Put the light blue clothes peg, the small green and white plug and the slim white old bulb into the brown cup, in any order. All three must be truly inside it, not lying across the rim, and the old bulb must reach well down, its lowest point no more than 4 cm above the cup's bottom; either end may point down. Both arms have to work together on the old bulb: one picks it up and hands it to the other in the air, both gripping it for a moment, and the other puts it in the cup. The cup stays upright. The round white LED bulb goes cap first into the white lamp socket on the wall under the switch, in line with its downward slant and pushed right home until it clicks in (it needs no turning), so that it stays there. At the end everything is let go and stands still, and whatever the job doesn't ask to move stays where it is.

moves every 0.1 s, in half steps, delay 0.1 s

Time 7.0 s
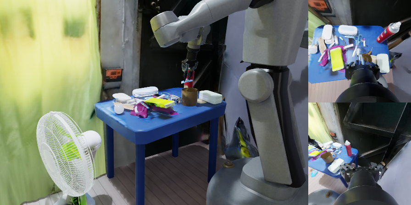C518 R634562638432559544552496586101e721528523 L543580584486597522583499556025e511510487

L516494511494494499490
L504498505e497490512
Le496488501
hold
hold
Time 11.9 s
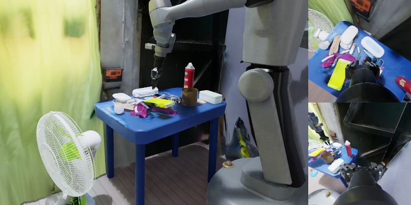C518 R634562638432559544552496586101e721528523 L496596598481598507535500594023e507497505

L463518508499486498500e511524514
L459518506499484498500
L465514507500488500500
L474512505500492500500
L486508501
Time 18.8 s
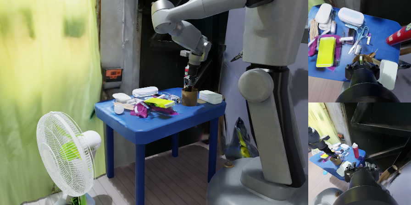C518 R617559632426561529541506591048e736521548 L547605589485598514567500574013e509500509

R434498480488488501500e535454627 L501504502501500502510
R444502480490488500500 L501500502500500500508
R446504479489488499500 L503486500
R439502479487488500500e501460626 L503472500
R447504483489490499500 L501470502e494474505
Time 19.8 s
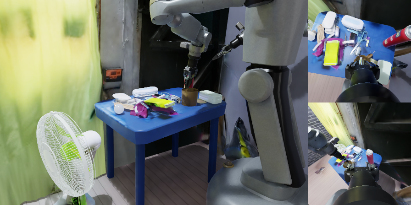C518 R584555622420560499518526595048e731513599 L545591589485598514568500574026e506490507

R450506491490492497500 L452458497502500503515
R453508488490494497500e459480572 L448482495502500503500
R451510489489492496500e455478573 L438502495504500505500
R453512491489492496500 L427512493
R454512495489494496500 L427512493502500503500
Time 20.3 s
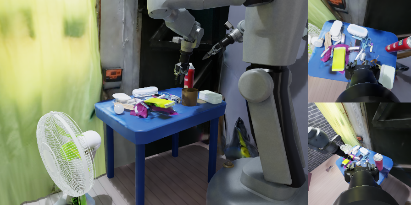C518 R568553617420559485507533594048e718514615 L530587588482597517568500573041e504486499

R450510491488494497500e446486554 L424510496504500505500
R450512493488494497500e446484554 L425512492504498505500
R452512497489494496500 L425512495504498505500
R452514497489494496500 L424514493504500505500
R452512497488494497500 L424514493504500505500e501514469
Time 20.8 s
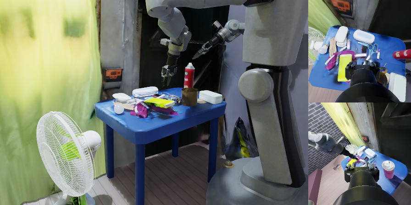C518 R553551611422556471496542591048e702514627 L512590587479596521568499573041e503485491

R453516498488496497500 L425516492502498506500e502518470
R452516499489496496500e443484534 L428520495504498505500
R450516498488496494500e440482534 L429520497
R476516511494500495500 L454512493
R484520512494502495500 L462514494501498504500
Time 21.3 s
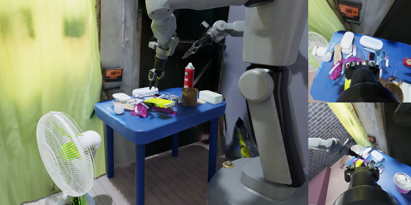C518 R540549607425552460488549587048e687512634 L496593586476594523568499573041e503487486

R482522509491502495500 L465518497
R476520506492502496500e473478518 L458520492501500502500
R484520512494502495500e480468520 L462514494
R491522515495504494500 L472514494500498503500
R498520517496506495500 L485510497
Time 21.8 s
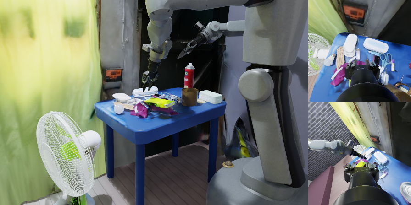C518 R532549605427550454483552584048e679509638 L487597586474593524568500573041e504488485

R501522514496506495500e499474511 L489508499
R499522516496506495500e497466515 L490506503501502502500
R502522519496506495500 L490508500
R502522519496506495500 L493510498
R499522516496506495500e497476510 L490508497
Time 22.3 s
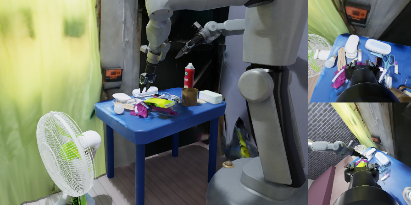C518 R530549604427549452481553583048e675504641 L484598585473593525568500573041e504488485

R499520516496506495500e494468512 L490508497
R501522522496508495500 L492508499501500502500
R504522522496508495500 L497506500
R507522520496508495500e508494501
R509520518496508495500
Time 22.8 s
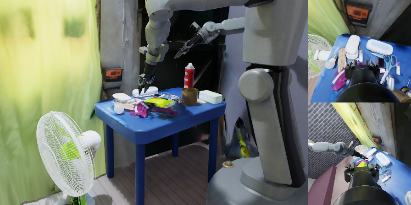C518 R529549604428549451480554582048e673501642 L483599585473593525568500573041e504489485

R510520520498510494500
R509522521498510494500
R510522520496508495500
R507516515498506497500
R503510510
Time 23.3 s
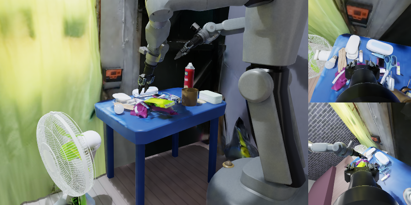C518 R530551606427550452484555582048e673500642 L482599585473593525568500573041e504489485

R501504504
hold
hold
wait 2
L495508506496500495490
L488516514493500490490
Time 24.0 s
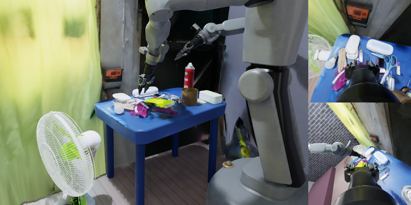C518 R530551606427550453485555582048e674500642 L483600585473593525568500573040e504489486

L478524524489500489492
L471528528486498485500
L473532524491498492500
L474534515498496497500e504502545
L488534501e503496530
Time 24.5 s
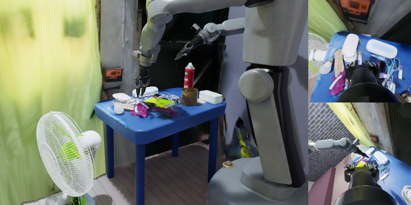C518 R530551606427550453485555582048e674500642 L479608591483597517568499573032e505491499

L488522504
L491516505
L494518505
L497512502498500501468
L497504502500500500468e500492510
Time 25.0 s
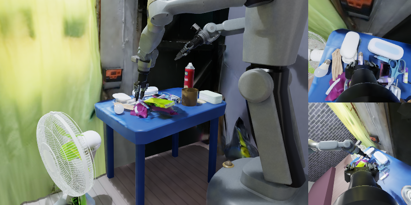C518 R530551606427550453485555582048e674500642 L477613591483597516568500574028e505492503

L498498504500500500476e499490508
L497500500500500500476
L501500502500500500476
L501478502
L503458500
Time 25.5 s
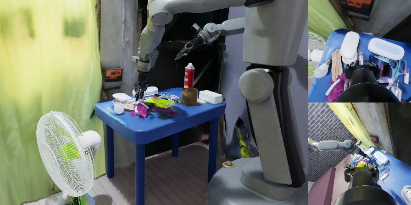C518 R530551606427550453485555582048e674500642 L477613591483597516568500574024e505491503

L514434505508508504490
L526426505515514506490
L542440505523520507490
L553454510529526508490
L558464503526528508490e498476428
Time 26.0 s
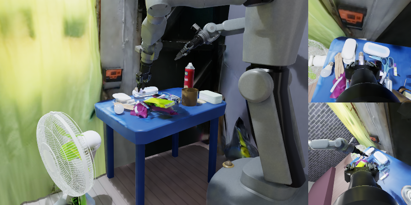C518 R530551606427550453485555582048e674500642 L483597593479592533577495564024e503483490

L555462503527526509490e501478436
L552460505527526509490
L554464501527526509490
L552460505527526509490
L552464503527526509490
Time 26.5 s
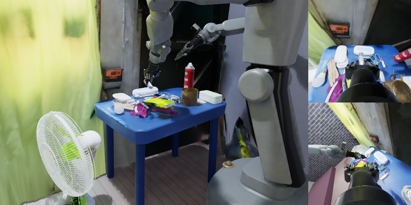C518 R530551606427550453485555582048e674500642 L494586595481578560590490541024e504480473

L550466502527526509490
L550466499527526509490
L548464501527524509490e515512451
L548464501525524509490e514514456
L545460503527524509490
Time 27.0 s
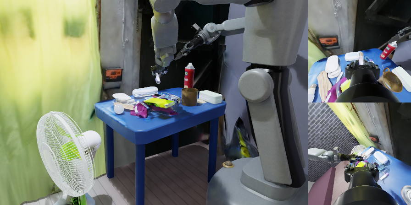C518 R530551606427550453485555582048e674500642 L507577595492559580598492517024e507481462

L542458505529524511490
L543468500525524509490
L541468501525524509490
L526476500519516508490
L516486498512510506490
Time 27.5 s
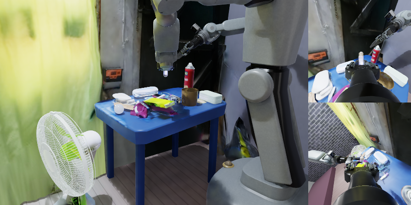C518 R530551606427550453485555582048e674500642 L517568597504540592600498496024e509483457

L509492498507506502490
hold
L496502498
hold
hold
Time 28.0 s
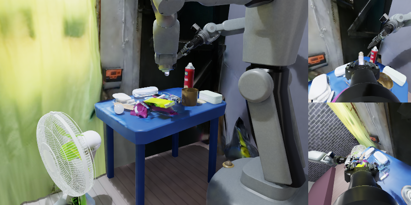C518 R530551606427550453485555582048e673501642 L519567597507536593600500492024e509483457

R484510492
R467520487
R459528479
R462526484e455494504
R469522486e459486506
R475516491
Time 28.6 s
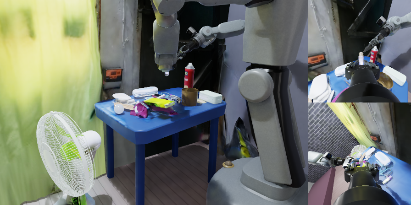C518 R522556602427549453485556582048e666502642 L518567597507536593600500492024e509483457

R484510495
R486508495
R486508495e480486503
R488510491e478482504
R490508493
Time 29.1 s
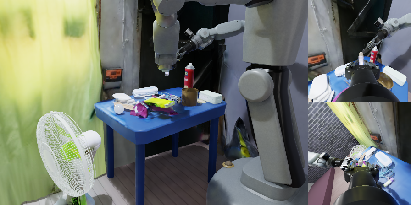C518 R518559601427549453485556582048e661501643 L518567597507536593600500492024e509483457

R488506494
R488504494
R489504496
R492504496e485486504
R496504498500500500460e488484504
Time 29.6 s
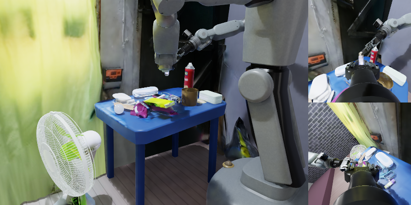C518 R516560599427550453485556582048e658500643 L518567597507536593600500492024e509483457

R499500498500498500460
R499498498500500500462
R498500501500500500476
R498500501500500500476
R498500501500500500476
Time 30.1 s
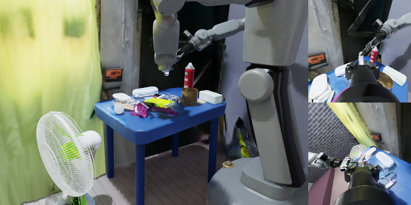C518 R516560599427549452485556582024e657498643 L518567597507536593600500492024e509483457

hold
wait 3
L502502499500500500520
L502502499500500500520
L502500499500500500517
L500500500500500500506
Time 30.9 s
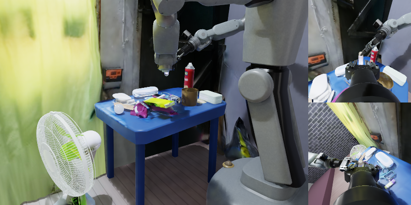C518 R516560599427550453485556582024e657498643 L518567597507536593600500492040e509483456

hold
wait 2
L500496480
L497490460
L485494441497498500500
L477498437496496498500
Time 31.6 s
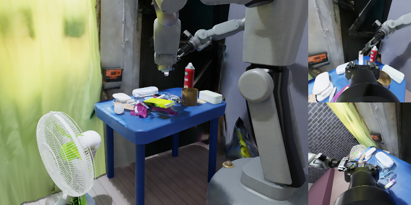C518 R516560599427550453485556582024e657498643 L517566591507536593600500493043e511481452

Re495484504 L473502435494494499500
Re494482505 L463512442492490499523
L457520450490490497523
L451524452490488497517
L459518466493490500505
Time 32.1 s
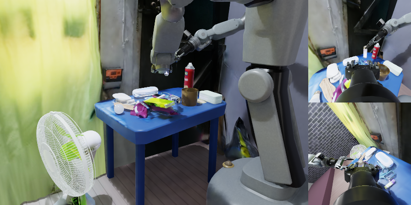C518 R516560599427550453485556582024e657496644 L507569576500543590600499501065e517478440

R508502497504498499490 L460518465492492499500
R516504495507498500490 L455522459490490497500e517502477
R520506497510498500490 L443526448489486499500e520502474
R516506501507500500490 L459514466493492500500
R522506496511498501490 L459512466494492499500
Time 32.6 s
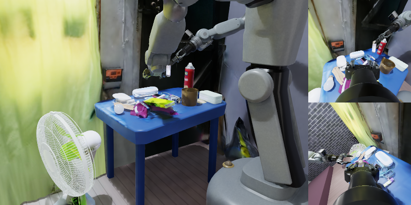C518 R519561598428552454484552584024e659495644 L497574566493549587600498509066e521477436

R535512493518496501490e522478506 L454522457490490497500
R544516489520496500490e526476508 L444528447489486499500
R531508491513496500490 L460518465492490499500
R533508490514496499490 L462518464492490499500
R540512492520496500490 L454522457492490499500
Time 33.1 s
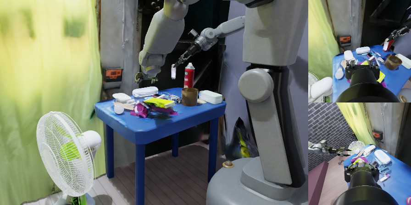C518 R526564596429558460481540590024e663492645 L488578557487555582599498517066e523476433

R549514485523494500490 L444524450489488499500
R536510488514496499490 L459520463492490499500
R535508486514496499490 L460520468493490498500
R541514491520496500490 L454528463490490497500
R552518485522496499490 L445536454489488499500
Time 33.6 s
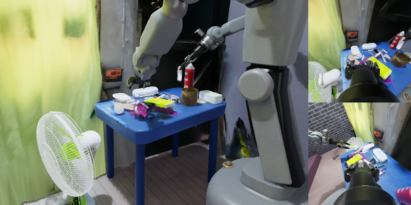C518 R536567593431565469477522595024e669489646 L475585546480562576596498527066e523476433

R539512488514496499490 L462524471492492499500
R533508487513496500490 L466530476492492499500
R532510493516498501490 L464532482493492498500
R534512489514496499490 L465534481493492498500
R528510491512496499490 L471528485494492499500
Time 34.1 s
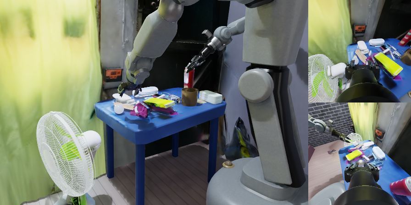C518 R544570591431568475475509596024e673488646 L467591541476567571594499533066e521477435

R522506496509498498490 L477524487494494499500
R514504499 L490514493e500512500
R513504500503500500490 L489512496497498500500e500512500
R511506501506500501490 L487508500497498500500
R512506499 L486510498
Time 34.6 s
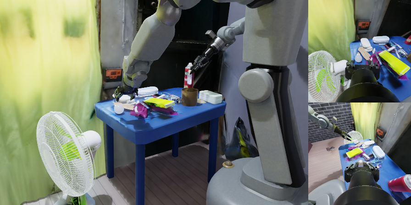C518 R548571590432570479473503596024e675487646 L462596538474569567593500537066e520479436

R512504499504500499490 L490510500499498498500
R511506501 L492510499499496498500
R512504499504498499490 L493510500
R510506500 L493510498497498500500
R508504501 L494508499
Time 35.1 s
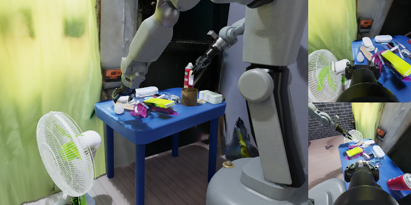C518 R550572589432571480472500596024e675487645 L460598537472570565592500539066e519481438

R505502504e497488502 L497506500
R504502502e497488502
hold
hold
hold
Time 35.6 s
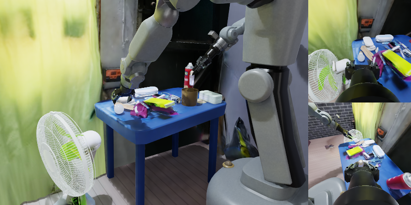C518 R551572589432571481472500596024e675486646 L459598537472571565592501539066e519481438

hold
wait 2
R500516503 L497512512
R500532503 L493524520
R502554503 L488536534500498500500
R502564503 L481544537
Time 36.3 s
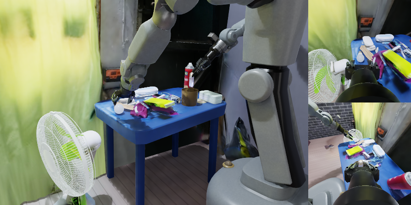C518 R551577589432570481472499596024e674488645 L458603541472571565592500540066e517484443

R504568502 L484540538
R502568503 L481534527
R503558500e495540491 L482522516
R504550502e500538490 L489514511
R501526502500502500514 L494506505501498502460
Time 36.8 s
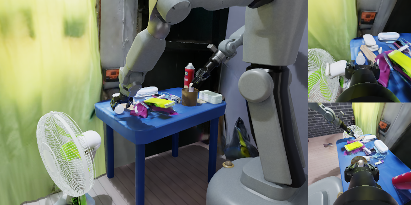C518 R551591589432571481472500596024e671494644 L455610548472571564592500540066e513490451

R500510503500500500512 L497502502501500502460
R497500502500500500511 L498498501500500500460
L498498501500500500460
L498498501500500500460
L498498501500500500460
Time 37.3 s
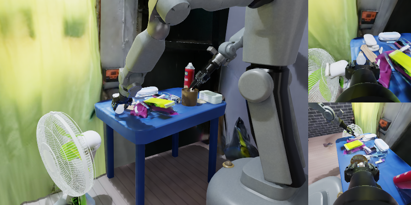C518 R551593589432571481473500596035e671497644 L455611548472571564592500540049e513490452

hold
hold
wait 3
R508484501 L500486500
R515468503 L500470500
R528442506 L500446500
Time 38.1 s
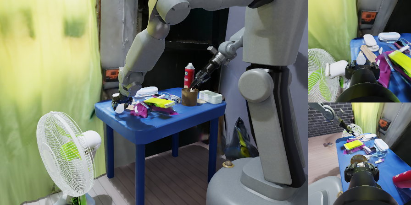C518 R552591590432571481473500596035e673495644 L455609549472571564592500540049e513489451

R537426509 L500430500
R546418510 L501422502e521476456
R547418509e583464487 L501422502e523478457
R538436506e567476486 L503440500
R525452503 L502454503
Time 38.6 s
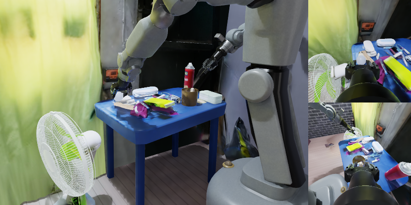C518 R562574593433571481473500596035e688486643 L454593548471571564591500541049e517483442

R514478502 L506480501
R504490499 L500492500
L502500499
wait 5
L504480505501498502490
L506462511504498502490
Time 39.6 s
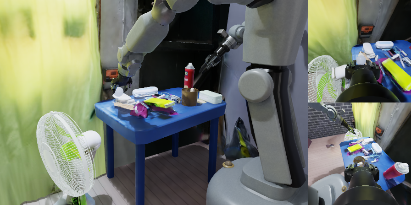C518 R565570593432571481473500596035e693484642 L455588548471571564591501541049e519481439

L514426527509498505490
L518406534510496507490
L525390542513496507490
L527388542515496506490
L527386542514496505490
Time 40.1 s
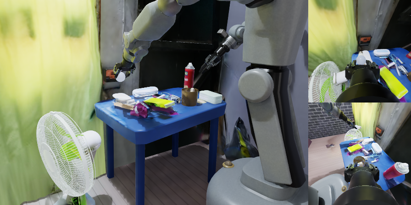C518 R565570593432571481473500596035e693484642 L458567555465564568590502544049e522477434

L527386542512496506490
L526382543513496507490
L527386542513498507490
L526386540513498507490
L526386540513496507490
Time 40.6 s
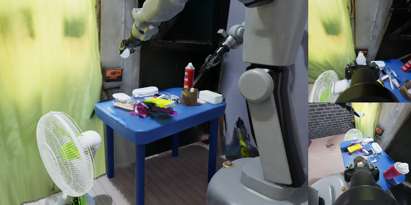C518 R565570593432571481473500596035e693484642 L463539564458554573587502549049e527474429

L526386540513496507490
L527386542513496507490
L525386539512496509490
L527386542512496509490
L529386544513498507490
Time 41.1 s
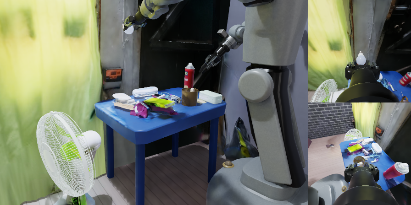C518 R565570593432571481473500596035e693484642 L468507574449542575584503554049e526474430

L529386544513498507490
L525386542513496507490
L529386544513496507490e466526544
L527386542513496507490e462530552
L526376543513496507490e456526561
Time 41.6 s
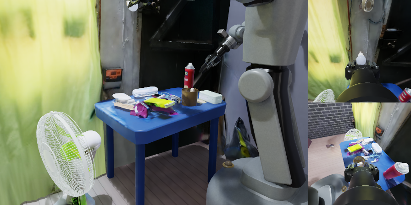C518 R565570593432571481473500596035e693484642 L473480584443531576581503559049e519476438

L526374543515498509490
L521384540513498507490
L511384537513496507490
L505382536513496507490
L500390533512496506490
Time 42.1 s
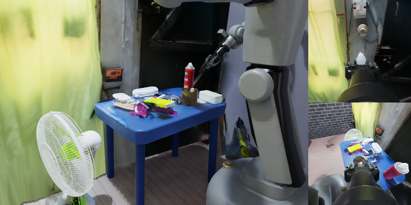C518 R565570593432571481473500596035e693484642 L477452592439519577579502561049e510478453

L493392530512496506490
L490418523510496503490
L489440516507496502490
L493472508e498476507
L498490504e502482493
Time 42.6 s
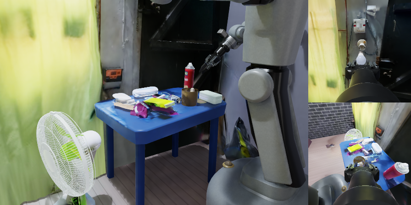C518 R565570593432571481473500596035e693484642 L476430598436509576577501564049e505474467

L497504500
hold
hold
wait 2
L493496513500502500490
L485492527498504501490
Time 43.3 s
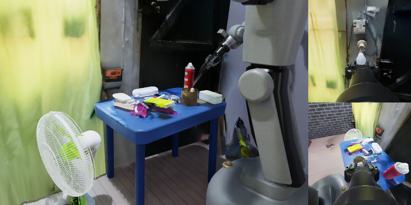C518 R565570593432571481473500596035e693484642 L475430599436510576577500564049e505471467

L476486538497506502490
L473484541497506502490e497470515
L478490527e501466502
L480488520
L480484526
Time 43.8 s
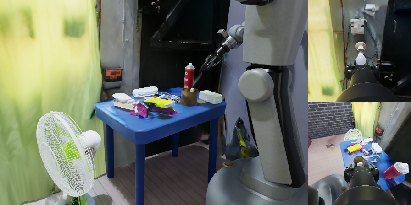C518 R565570593432571481473500596035e693484642 L470427606439510578579503561049e505466470

L484480525
L485486517e502468503
L489490516e505464496
L488488514
L492494509
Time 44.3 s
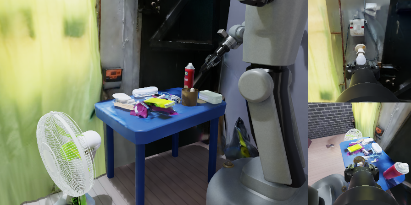C518 R565570593432571481473500596035e693484642 L468424610439510579579503561049e505461473

L495492506
L495492504
L497492502
L497492502
L497492502
L497492502
L497492502
L497492502
L497492502
L497492502
L497492502
L497492502
L497492502503500500519
L497492502503500500519
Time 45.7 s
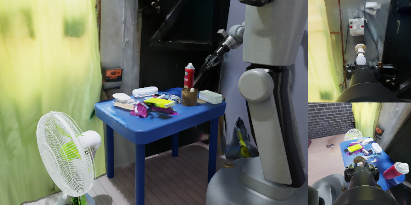C518 R565570593432571481473500596035e693484642 L467424611439511579579503561050e505461474

L497494502501500502517
L502500503500500503505
hold
hold
hold
